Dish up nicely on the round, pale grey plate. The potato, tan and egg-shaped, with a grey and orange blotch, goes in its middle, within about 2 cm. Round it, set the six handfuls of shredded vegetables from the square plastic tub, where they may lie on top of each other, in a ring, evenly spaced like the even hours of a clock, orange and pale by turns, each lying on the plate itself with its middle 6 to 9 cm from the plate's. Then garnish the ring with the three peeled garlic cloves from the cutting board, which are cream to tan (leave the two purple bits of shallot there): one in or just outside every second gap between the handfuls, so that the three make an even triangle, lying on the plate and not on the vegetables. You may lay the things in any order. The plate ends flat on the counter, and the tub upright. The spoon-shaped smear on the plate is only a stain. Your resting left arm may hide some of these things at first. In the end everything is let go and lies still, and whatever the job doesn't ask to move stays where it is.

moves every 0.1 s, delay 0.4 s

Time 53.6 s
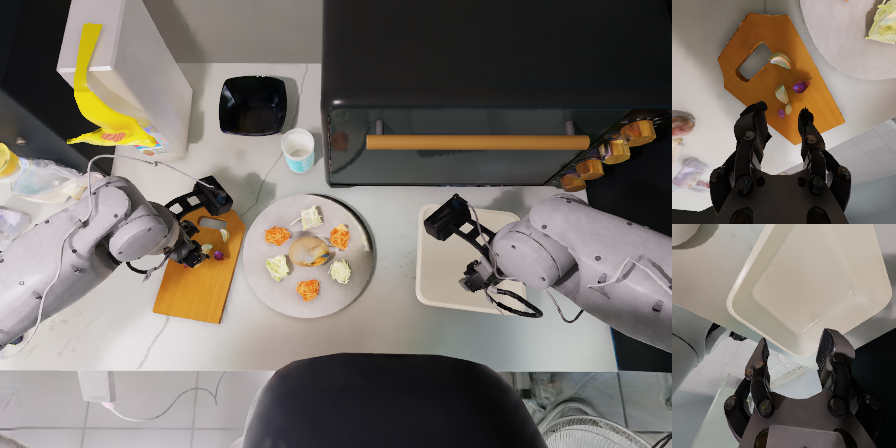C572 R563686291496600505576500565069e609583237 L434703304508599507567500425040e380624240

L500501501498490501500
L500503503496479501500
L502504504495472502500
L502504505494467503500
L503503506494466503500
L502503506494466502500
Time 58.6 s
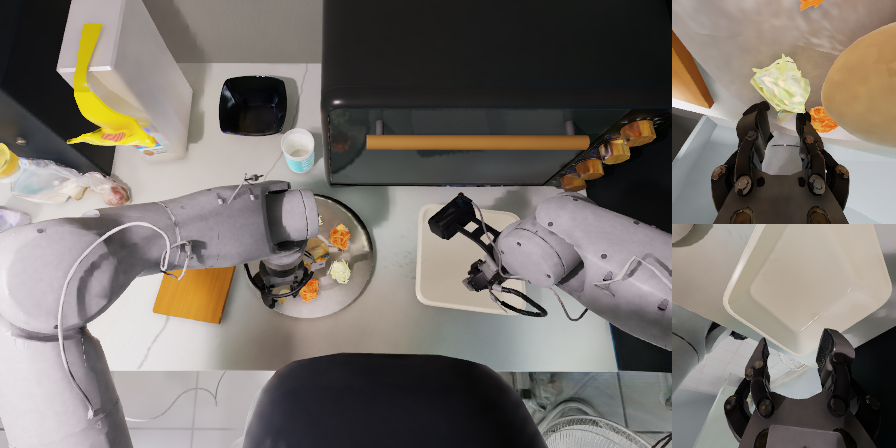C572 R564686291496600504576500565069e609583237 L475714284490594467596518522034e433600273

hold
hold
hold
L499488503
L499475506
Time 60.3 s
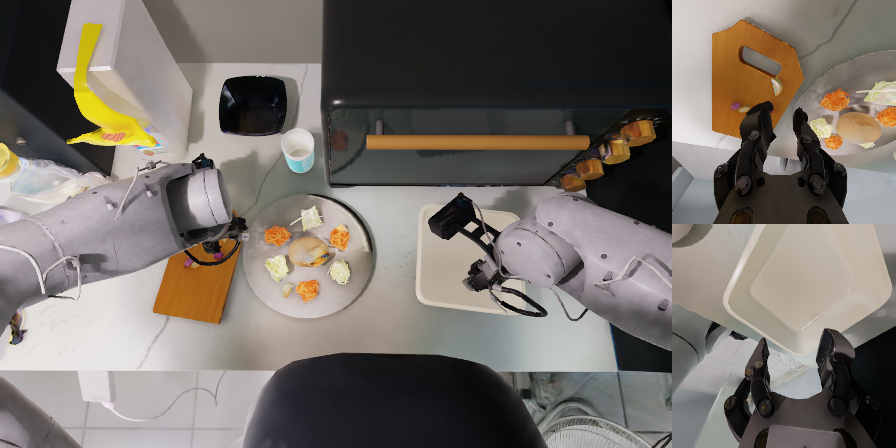C572 R564686291496600504576500565069e609583237 L448703311495599510596502526025e415587259

L502499501
L502499501
hold
hold
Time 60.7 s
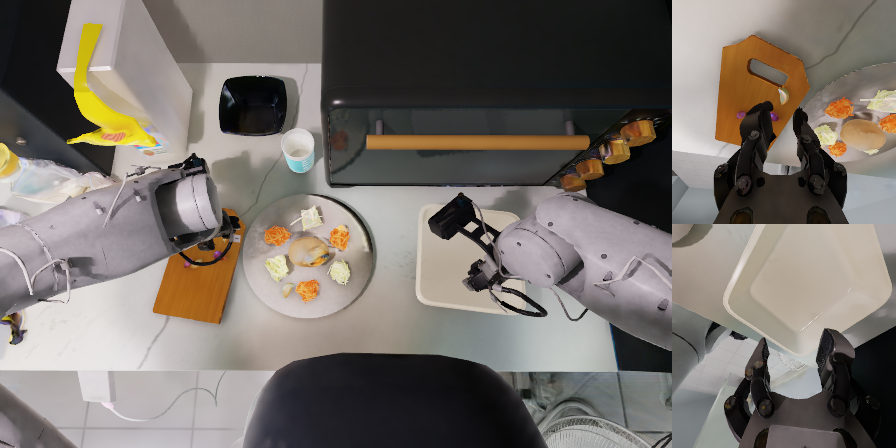C572 R564686291496600504576500565069e609583237 L445704312496599514596500527025e412588258

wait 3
L499508503494496496500
L498516506489491492500
L496520507491492495500
L497520503495496497500
L500516500497499498500
L500512499
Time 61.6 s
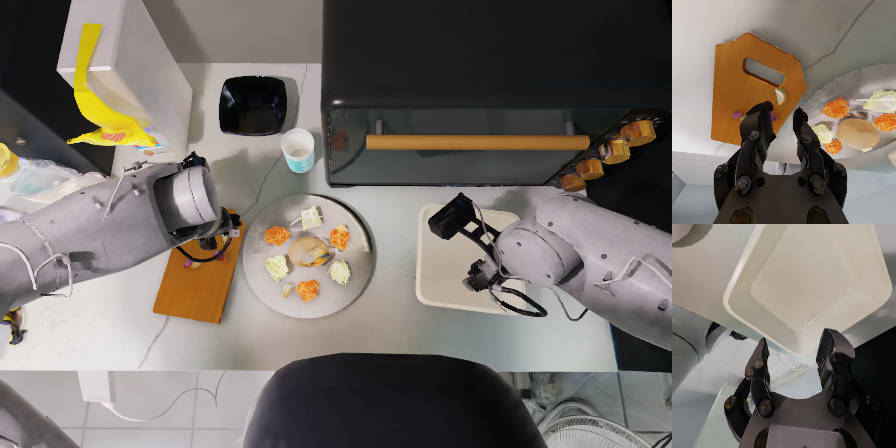C572 R564686291496600504576500565069e609583237 L446705313501600508595497530025e412589259

L500507499499500500495
L500504499500500500495
L501502499500500500494
L501502498499500500494
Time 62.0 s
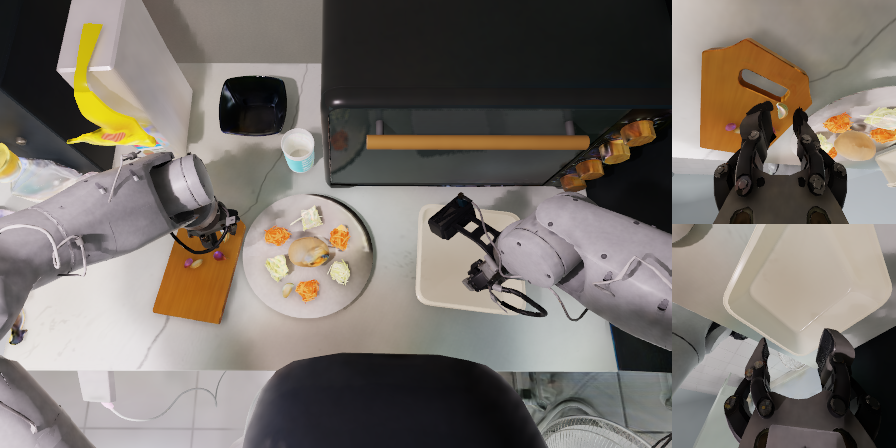C572 R564686291496600504576500565069e609583237 L445712315505600502593495536025e413595263

L501501498499500500494
L500501499500500500494
L500501499500500500494
L500500499500500500495
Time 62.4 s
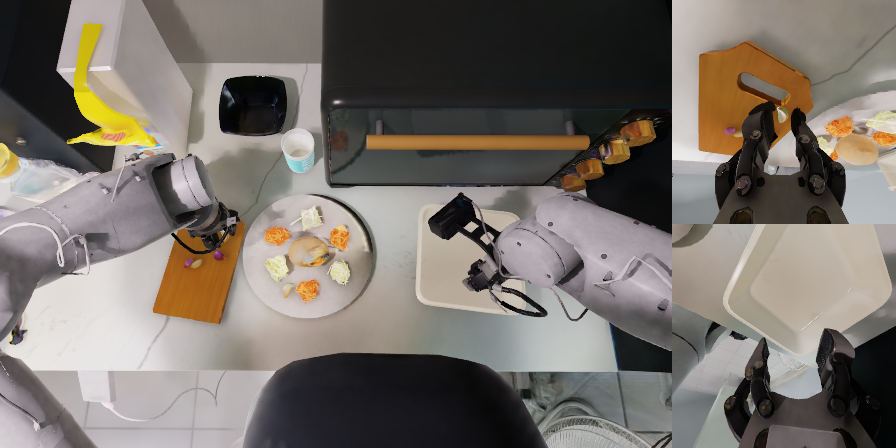C572 R564686291496600504576500565069e609583237 L445713315505600502593495536019e413596264

L500500499500500500495
L505490498500506500495
L510480497501512500507
L521478498504524499500
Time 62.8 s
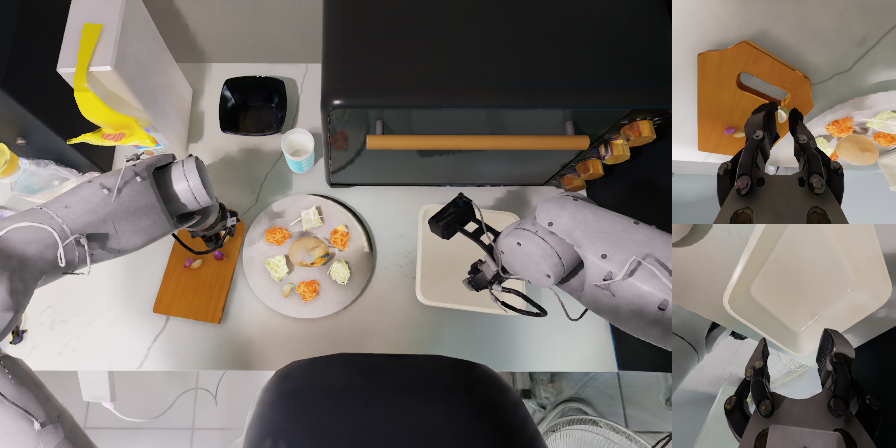C572 R564686291496600504576500565069e609583237 L445714315505600502593495536014e413596264

L528481496506532498500
L531485494505535498500e504491496
L531487494505535499500e503495498
L533489494505535498500
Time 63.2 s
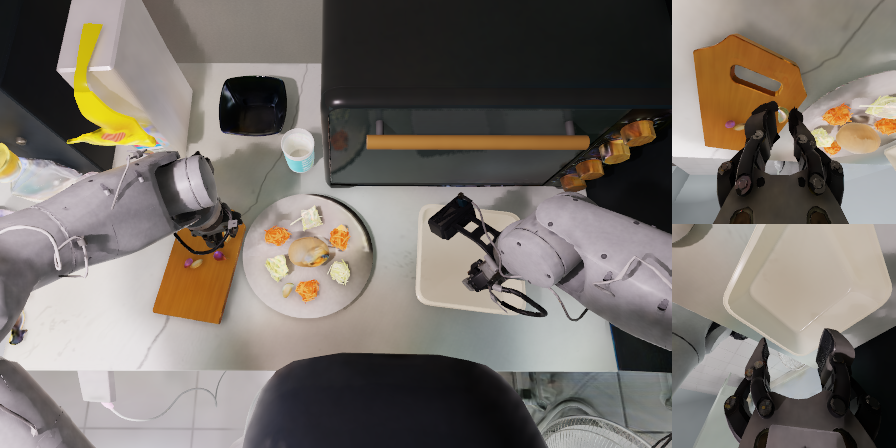C572 R564686291496600504576500565069e609583237 L448709314506600502597494523013e414593263

L533490493505535498500
L531490493505535498500
L531491493505535498500
L531491494506535499500e504502503
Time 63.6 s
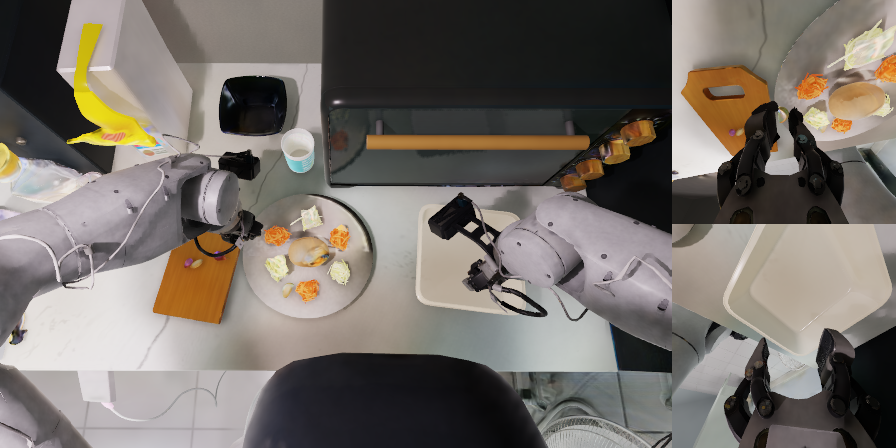C572 R564686291496600504576500565069e609583237 L460703312510599506596492472013e417589262

L532490494506535498500e503504504
L534491492504535497500
L532492493505535498500
L532491495505535498500
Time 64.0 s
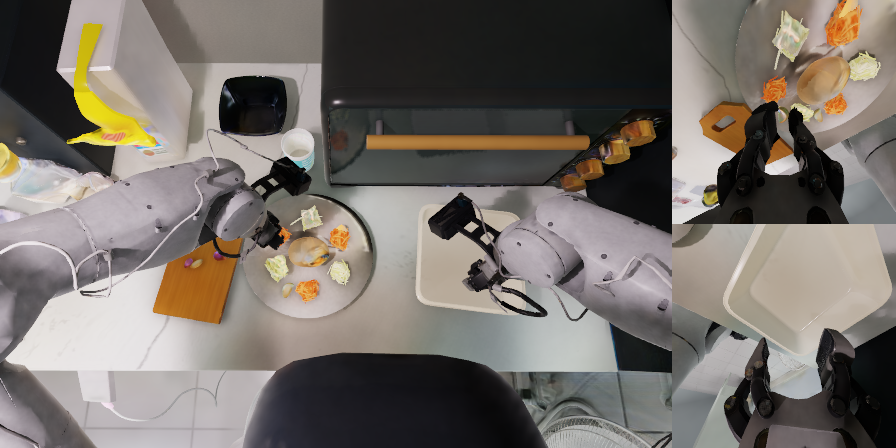C572 R564686291496600504576500565069e609583237 L473700310515599507568495427013e421587262

L532491495505535498500e506508508
L532492495505534498500e505512510
L533493493504534498500
L534501493505535498500
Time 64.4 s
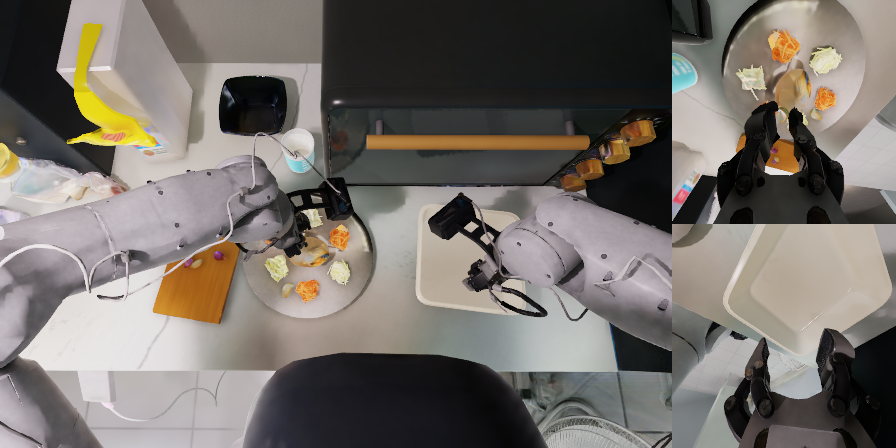C572 R564686291496600504576500565069e609583237 L486696308521598505522500402013e424588264

L535509494505535498500
L531528492503529498500
L529542493502522498500e517541521
L518542493500513500500
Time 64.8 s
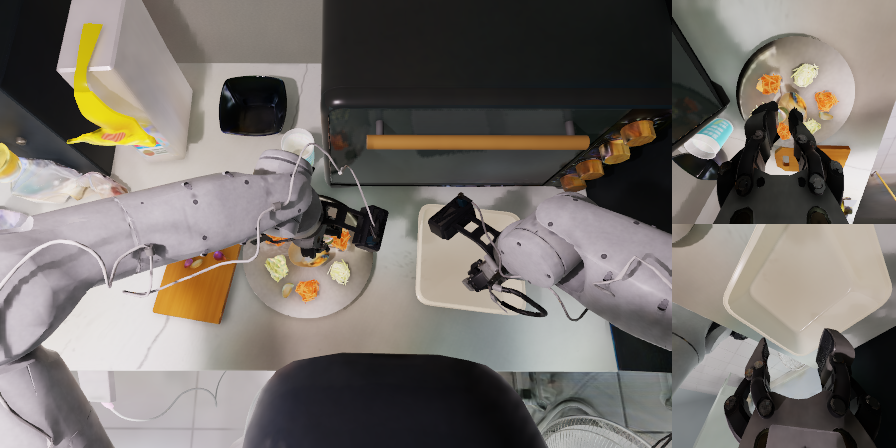C572 R564686291496600504576500565069e609583237 L499693306524597501470508405013e428592268

L512534494499505499500
L506523498
L502516499
L500509501500500501514
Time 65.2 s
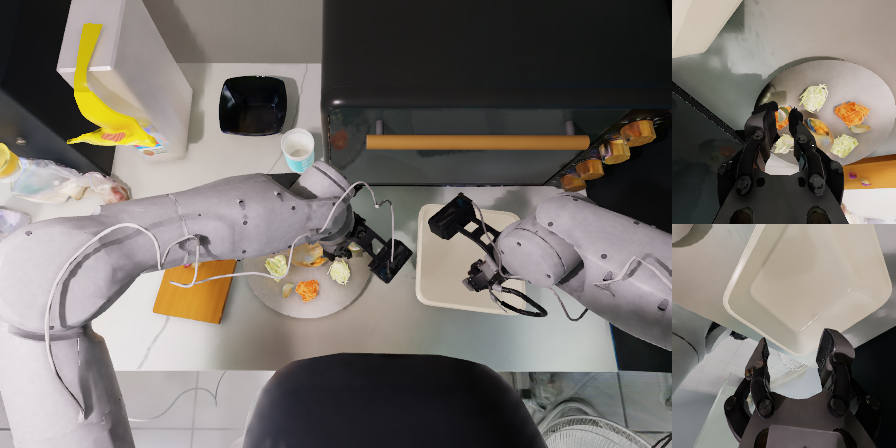C572 R564686291496600504576500565069e609583237 L511705305525597497437514424013e434603275

L500505501500500501509e507496499
L500502500500500500505e506494499
hold
hold
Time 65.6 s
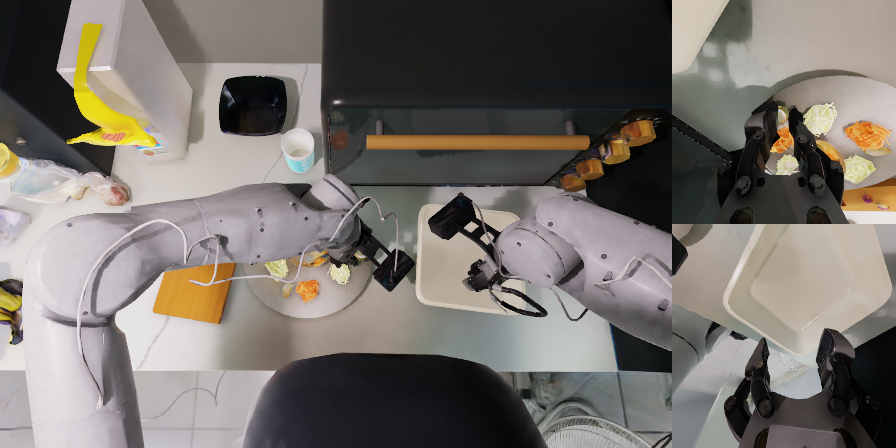C572 R564686291496600504576500565069e609583237 L513713304526597496435514426015e437609277

hold
hold
L496487501
L493474501
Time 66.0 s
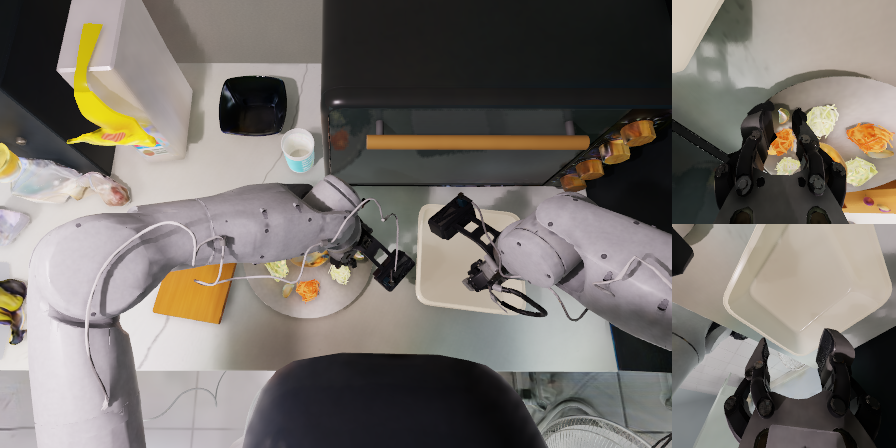C572 R564686291496600504576500565069e609583237 L513714304525597496435514425023e438608277

L480460503501500501510
L468453502502501503510
L452463502502501504507
L443477500502500505500
L436493498502500507500e463484480
